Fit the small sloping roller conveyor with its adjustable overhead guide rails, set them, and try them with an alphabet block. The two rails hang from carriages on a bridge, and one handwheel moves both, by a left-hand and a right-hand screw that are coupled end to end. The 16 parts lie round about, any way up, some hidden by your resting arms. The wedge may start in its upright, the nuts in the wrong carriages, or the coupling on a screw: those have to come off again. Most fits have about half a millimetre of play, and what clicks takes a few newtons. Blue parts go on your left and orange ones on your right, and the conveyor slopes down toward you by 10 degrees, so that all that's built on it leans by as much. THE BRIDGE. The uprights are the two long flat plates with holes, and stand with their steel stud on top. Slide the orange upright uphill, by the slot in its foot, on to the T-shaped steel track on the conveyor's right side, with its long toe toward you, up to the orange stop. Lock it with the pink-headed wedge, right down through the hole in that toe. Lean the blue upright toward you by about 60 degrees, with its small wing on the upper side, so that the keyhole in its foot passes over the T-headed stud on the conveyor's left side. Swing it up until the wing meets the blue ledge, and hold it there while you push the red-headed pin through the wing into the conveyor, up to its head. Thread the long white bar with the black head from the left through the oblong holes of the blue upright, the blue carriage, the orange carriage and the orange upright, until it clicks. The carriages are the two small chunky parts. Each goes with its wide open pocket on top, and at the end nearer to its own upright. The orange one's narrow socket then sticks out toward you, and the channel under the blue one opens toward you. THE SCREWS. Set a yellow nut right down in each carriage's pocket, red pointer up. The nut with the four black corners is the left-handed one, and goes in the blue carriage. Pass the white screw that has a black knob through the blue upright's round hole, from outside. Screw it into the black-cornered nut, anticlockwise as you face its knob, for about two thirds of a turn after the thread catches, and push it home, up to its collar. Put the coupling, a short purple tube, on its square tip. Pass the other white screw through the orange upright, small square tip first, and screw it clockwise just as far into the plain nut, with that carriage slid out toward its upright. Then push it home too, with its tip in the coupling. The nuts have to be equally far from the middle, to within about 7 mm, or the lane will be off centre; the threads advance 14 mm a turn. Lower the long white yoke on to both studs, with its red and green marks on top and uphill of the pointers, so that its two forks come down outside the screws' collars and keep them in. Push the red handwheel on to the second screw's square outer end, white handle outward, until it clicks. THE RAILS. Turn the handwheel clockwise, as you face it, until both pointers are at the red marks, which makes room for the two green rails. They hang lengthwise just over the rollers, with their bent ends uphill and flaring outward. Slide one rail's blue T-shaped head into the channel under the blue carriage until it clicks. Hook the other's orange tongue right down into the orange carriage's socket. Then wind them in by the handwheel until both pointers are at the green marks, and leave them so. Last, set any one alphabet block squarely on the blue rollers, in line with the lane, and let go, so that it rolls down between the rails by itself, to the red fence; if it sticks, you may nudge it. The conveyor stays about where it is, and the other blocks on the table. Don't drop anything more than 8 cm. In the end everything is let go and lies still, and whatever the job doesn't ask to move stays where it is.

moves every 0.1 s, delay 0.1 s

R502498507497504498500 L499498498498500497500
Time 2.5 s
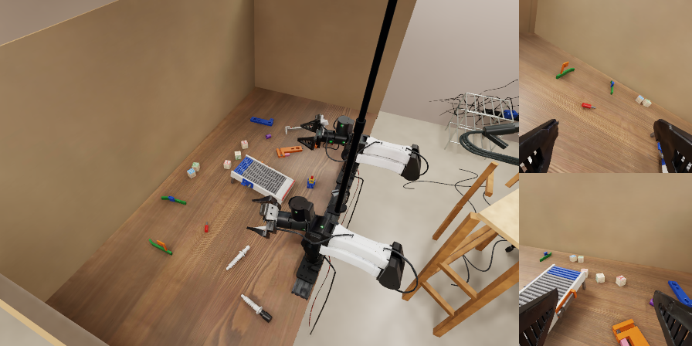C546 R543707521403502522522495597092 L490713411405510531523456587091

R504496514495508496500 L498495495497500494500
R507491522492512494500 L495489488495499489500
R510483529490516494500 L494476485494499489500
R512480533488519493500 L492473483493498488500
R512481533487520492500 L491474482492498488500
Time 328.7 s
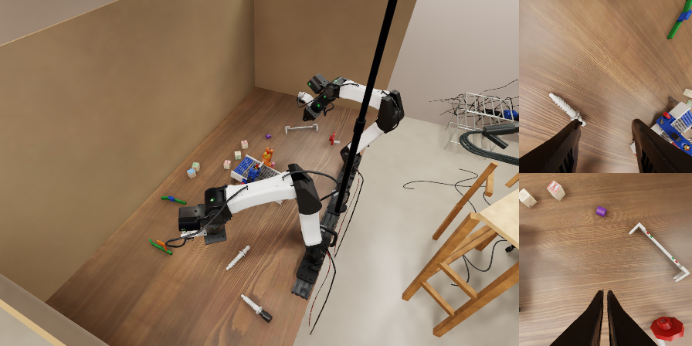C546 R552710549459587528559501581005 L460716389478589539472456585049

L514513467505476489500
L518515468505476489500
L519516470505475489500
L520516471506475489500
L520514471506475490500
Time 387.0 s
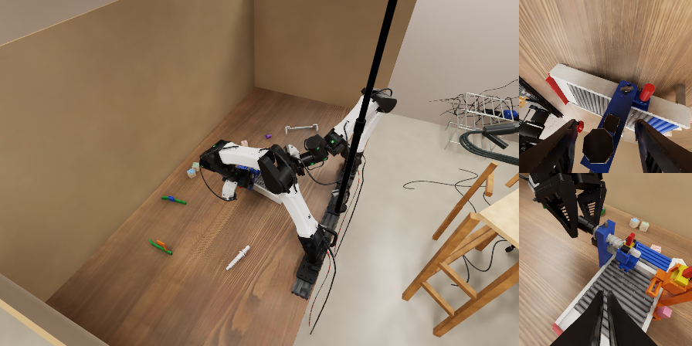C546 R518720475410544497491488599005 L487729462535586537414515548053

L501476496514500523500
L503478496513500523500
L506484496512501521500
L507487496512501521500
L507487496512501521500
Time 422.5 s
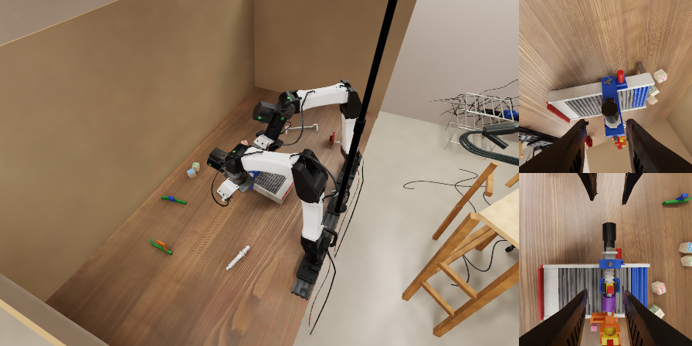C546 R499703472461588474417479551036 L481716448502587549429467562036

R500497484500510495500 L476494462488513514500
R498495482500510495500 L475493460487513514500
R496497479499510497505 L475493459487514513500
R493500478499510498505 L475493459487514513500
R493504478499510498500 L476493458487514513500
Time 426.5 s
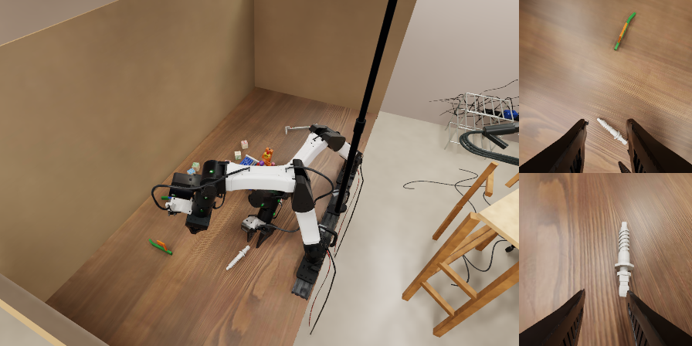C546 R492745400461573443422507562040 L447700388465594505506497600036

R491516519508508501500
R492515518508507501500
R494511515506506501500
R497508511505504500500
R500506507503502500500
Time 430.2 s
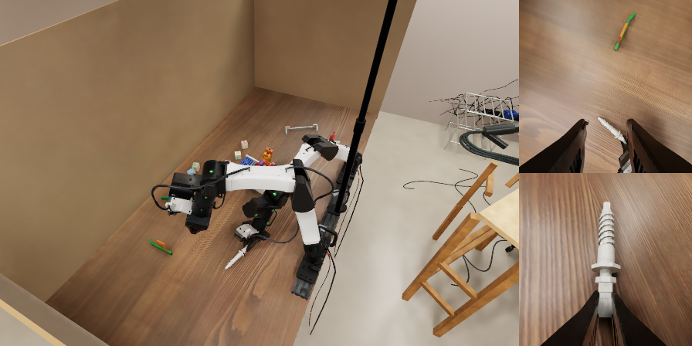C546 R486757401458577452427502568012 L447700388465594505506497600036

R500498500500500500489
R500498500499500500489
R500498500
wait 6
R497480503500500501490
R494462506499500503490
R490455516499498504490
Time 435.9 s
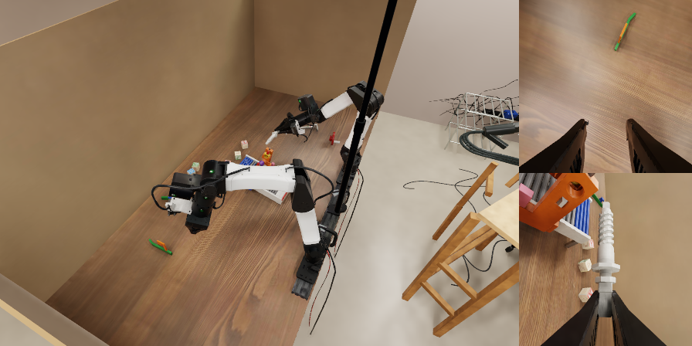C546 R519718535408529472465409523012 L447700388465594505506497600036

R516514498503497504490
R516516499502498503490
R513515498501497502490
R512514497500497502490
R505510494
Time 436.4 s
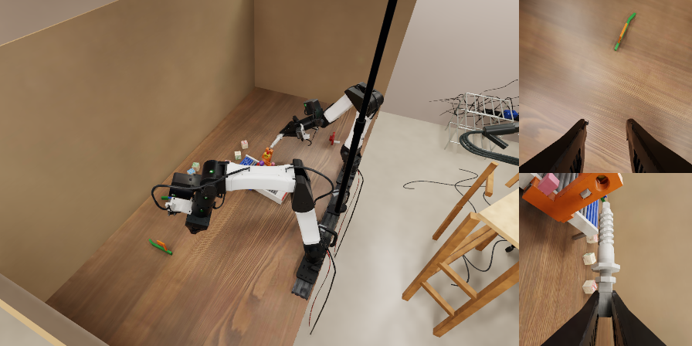C546 R523722537407526474469407518012 L447700388465594505506497600036

R500508490498498500490
R498506490497498499490
R498505490496498498490
R497504490497499499490
R496503489
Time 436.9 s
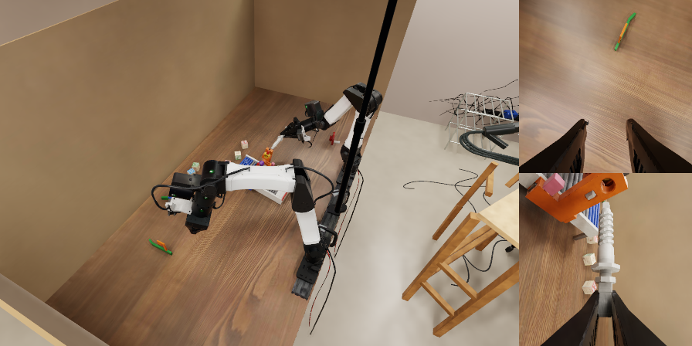C546 R523723535407524473471405516012 L447700388465594505506497600036

R496503489497499498490
R496502490497499498490
R497501493
R498501495
R500501496
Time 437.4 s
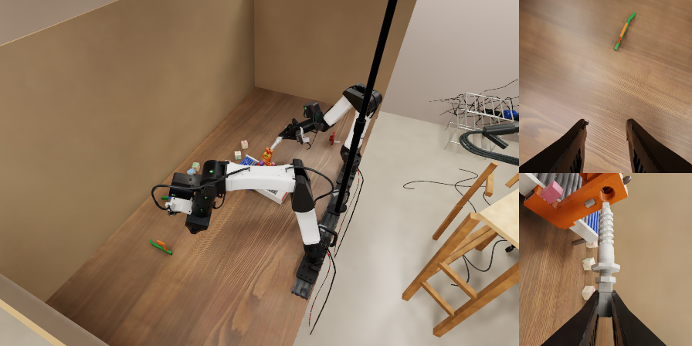C546 R521723533407524473471406517012 L447700388465594505506497600036

R500501496
R500501496
R500501496
R500501497
R501501498
hold
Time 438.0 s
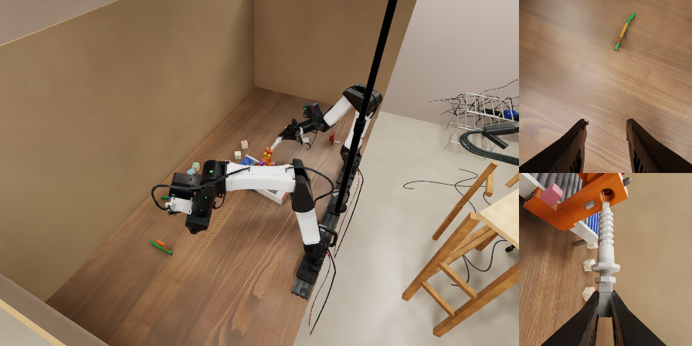C546 R521723532407524472470406517012 L447700388465594505506497600036

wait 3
R499501497
R497500495499501499490
R496500493
R495498494
R495499495
R495499496
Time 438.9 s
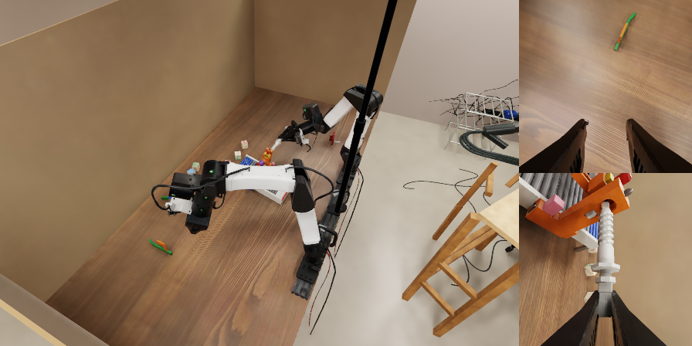C546 R520723528408525471469407518012 L447700388465594505506497600036

R497499498
R497499497
R497498496
R497498496501501501490
R498498498
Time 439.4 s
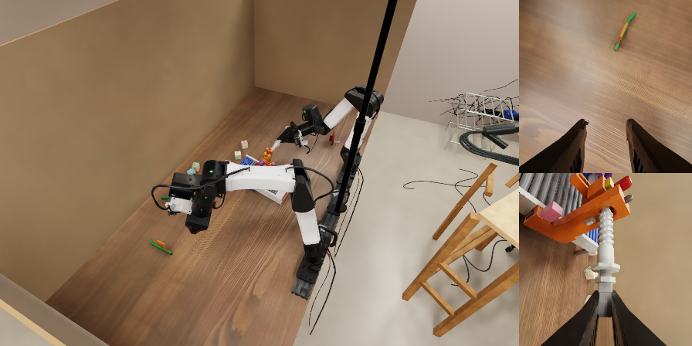C546 R519723526407525472469407519012 L447700388465594505506497600036

hold
hold
hold
hold
hold
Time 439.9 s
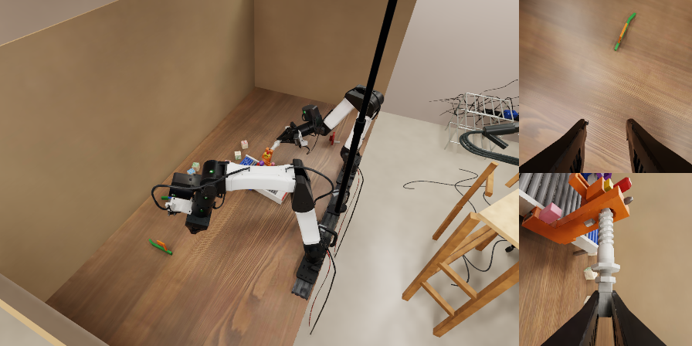C546 R519723526407525472469407519012 L447700388465594505506497600036

hold
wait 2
R499500500
R498500499
hold
hold
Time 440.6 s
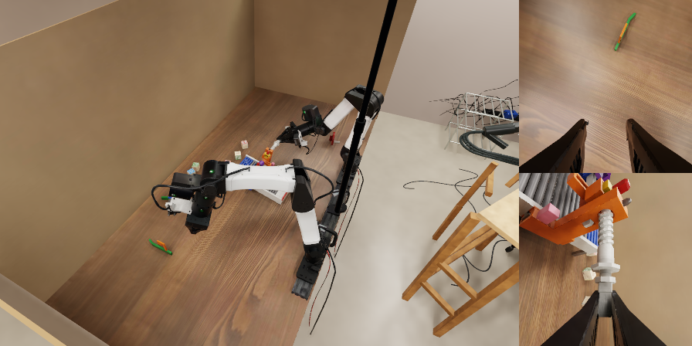C546 R519723526407525472470406518012 L447700388465593505506497600036

hold
hold
R499502499
R499503498
R498504497
R498505496498501498490
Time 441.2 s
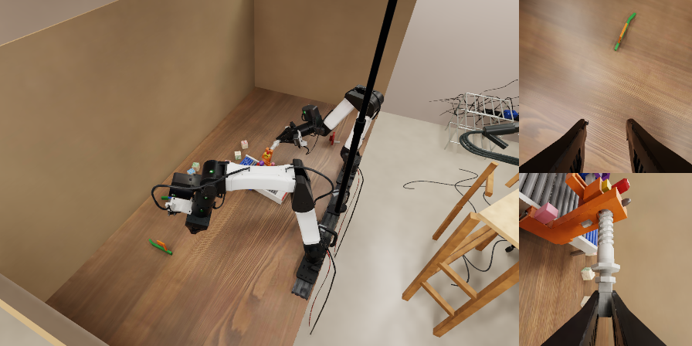C546 R518722525407524474471406517012 L447700388465593505506497600036

R497506495
R496506495
R496506494
R497506493498500498490
R498506495
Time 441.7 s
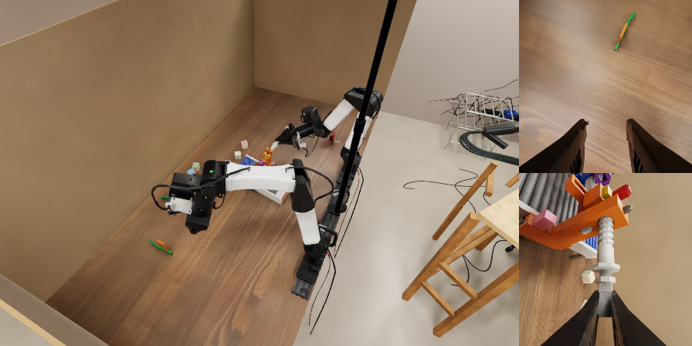C546 R517723523407524473470406518012 L447700388465593505506497600036

R499503498499500499490
R499500499500500500490
hold
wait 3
R500501500501500501490
R499502499501500503490
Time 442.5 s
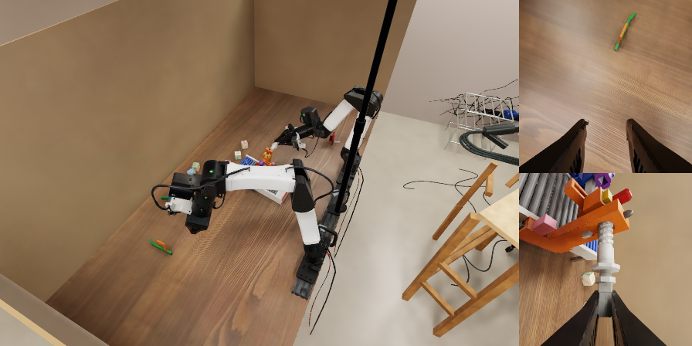C546 R516722522407524473471406517012 L447700388465593505506497600036

R499503498502500504490
R499503497502499505490
R499503497502500505490
R499503497501499505490
R499503497501500504490
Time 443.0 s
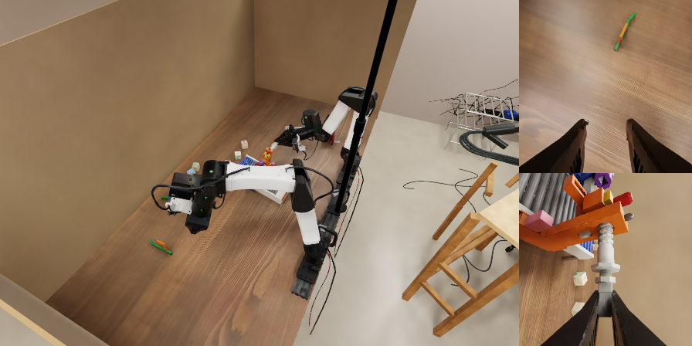C546 R516722521404515475481402511012 L447700388465593505506497600036

R499503498501500504490
R499502498502500504490
R499502498502499504490
R499502498502500504490
R498502497502500505490
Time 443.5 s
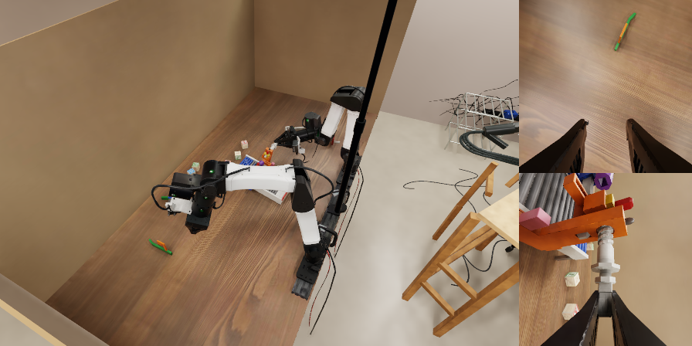C546 R515722521403508475490401506012 L447700388465593505506497600036

R497503495501500503490
R496503493
R497503496
R499501499499500500490
R500500500
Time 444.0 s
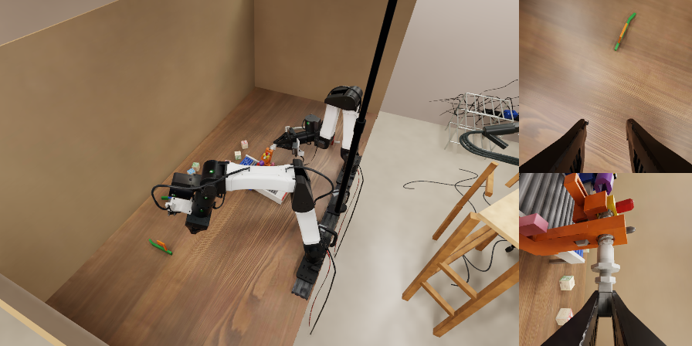C546 R514722519403506475492400505012 L447700388465593505506497600036

hold
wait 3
R499497501499500499490
R498494501498501497490
R496490502496500494490
R494487503497500493490
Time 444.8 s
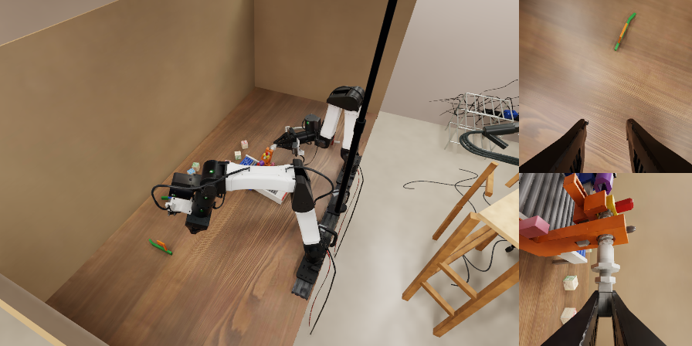C546 R515722519404513475484402511012 L447700388465593505506497600036

R494487502497499492490
R494487502497499491490
R494486502496499490490
R494486501496499490490
R495486501496499489490
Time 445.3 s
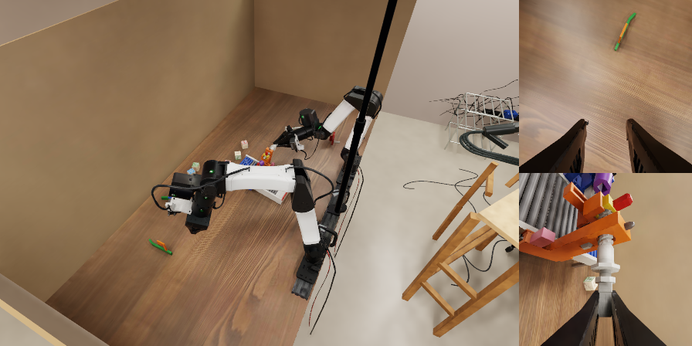C546 R515723519408529473464410523012 L447700388465593505506497600036

R495486502495499488490
R494488502494499487490
R494489501493498486490
R494491501493498485490
R494494501492498485490
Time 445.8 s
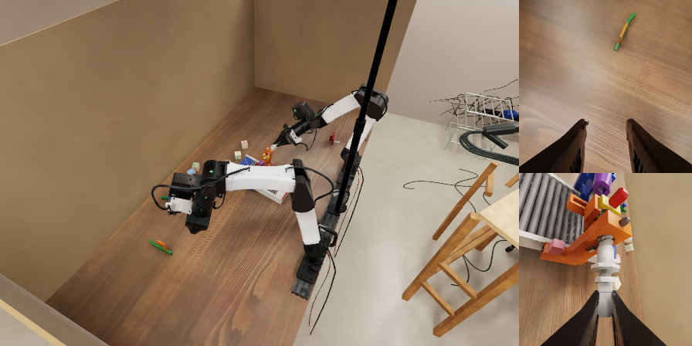C546 R515724518420549467441428536012 L447700388465593505506497600036

R494494500492498485490
R494494500491498484490
R494494500490498484490
R494494500490498484490
R495494500490498484490
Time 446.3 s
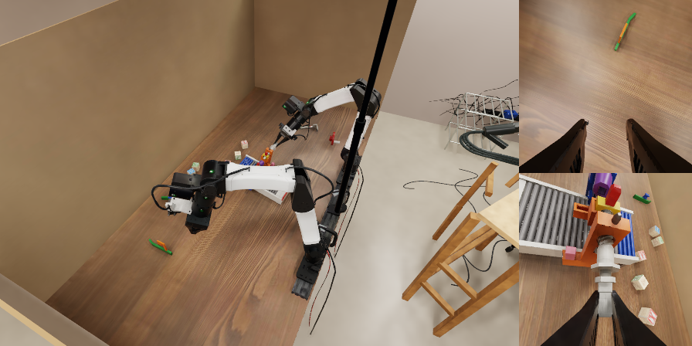C546 R516725518436564457424455546012 L447700388465593505506497600036

R495494500490498484490
R494494500490499484490
R494494500490499484490
R494494500490499484490
R494494501490499484490
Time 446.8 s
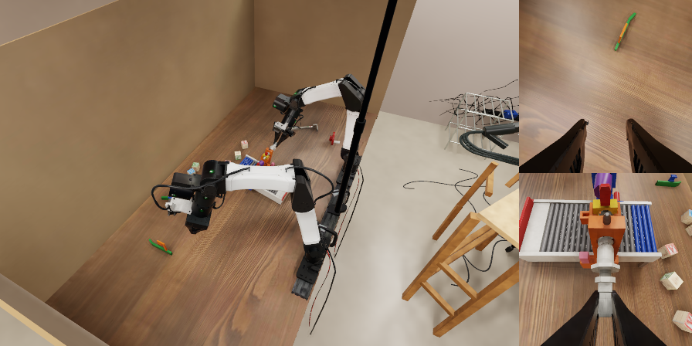C546 R516725517457572446415487551012 L447700388465593505506497600036

R495494500489499484490
R495495500489499484490
R495495500489499484490
R495495500489499484490
R494495500490499487490
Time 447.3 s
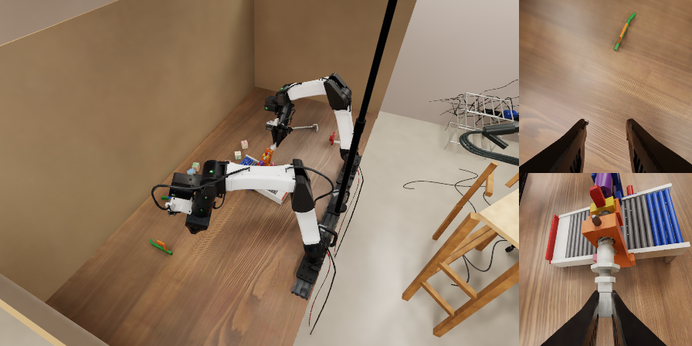C546 R517725516479572434416522550012 L447700388465593505506497600036

R494495499491499489490
R496498499494499494490
R497501498496500499490
R498500498
R499500498
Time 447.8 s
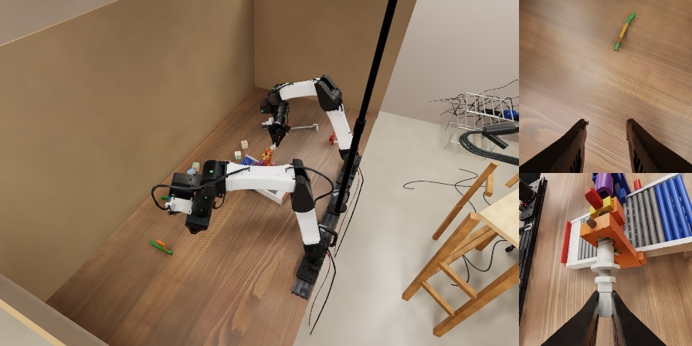C546 R517725516487569429419534548012 L447700388465593505506497600036

R499500498
R499500498
R499500498
R499500498
R499500498
R499500498
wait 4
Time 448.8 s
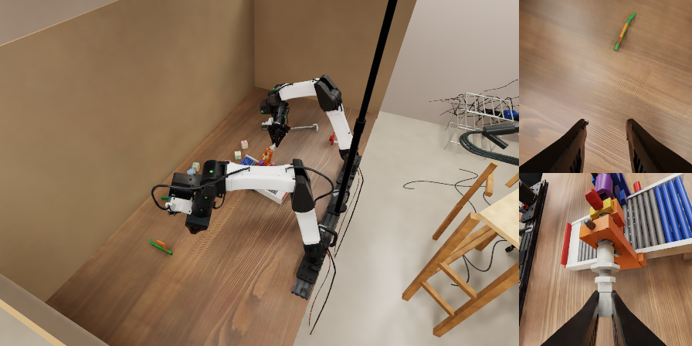C546 R517725516486568428419535548012 L447700388465593505506497600036

hold
hold
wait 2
R500500500500500500540
R500500500500500500540
R500501500500500500529
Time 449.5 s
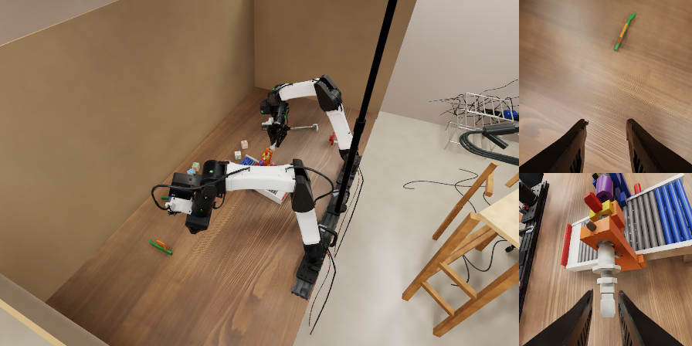C546 R517725515486567427419534548050 L447700388465593505506497600036

R501501501501500499505
R503499505505500505500
R504496509508499511500
R505492509512500516500
R504485510516500520500
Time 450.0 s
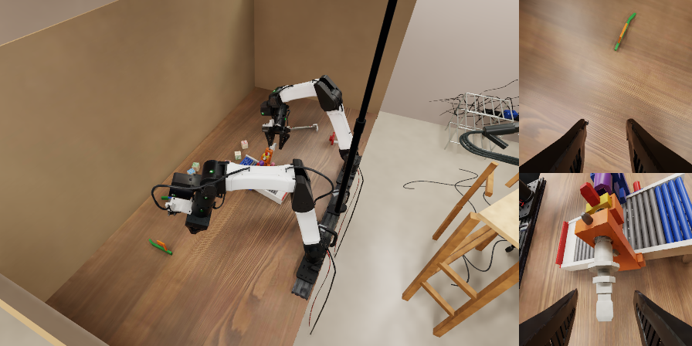C546 R516728516481569430416526548054 L447700388465593505506497600036

R505484510517501521500
R506487509517501520500
R506491508516502519500
R506492508516502519500
R506493506516502519500
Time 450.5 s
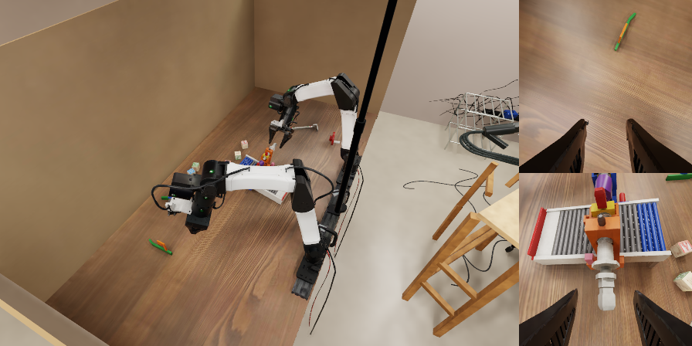C546 R516724518455571446415484550054 L447700388465593505506497600036

R506493505516502518500
R506494503515502518500
R504495502515503518500
R504496501515503518500
R504496501514503517500
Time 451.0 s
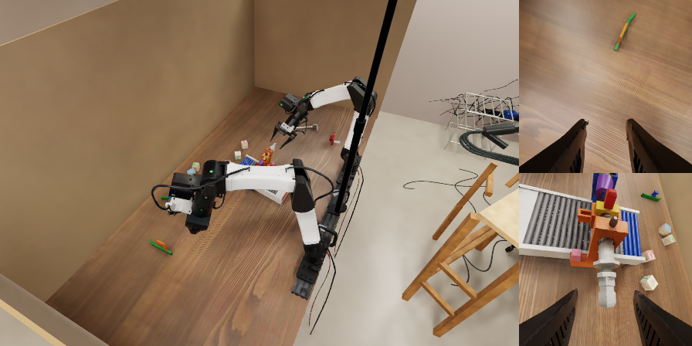C546 R516723518436564458424452544054 L447700388465593505506497600036

R504497501513504517500
R502498500513504517500
R502499499513504517500
R501499500512504517500
R501500501512505516500
